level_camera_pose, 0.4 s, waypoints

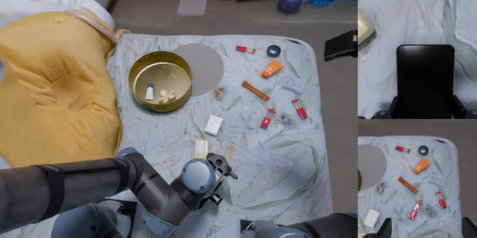R 312 329 285, 5 87 49, 100 0 -10, 88. L 33 773 98, 8 100 3, 72 -4 -69, 67. Camera 777, -6 90 44, 100 7 0
R578582321505587549600500490088 L508693274508600503572496431067

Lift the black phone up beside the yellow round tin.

L509685275507600503572497431028
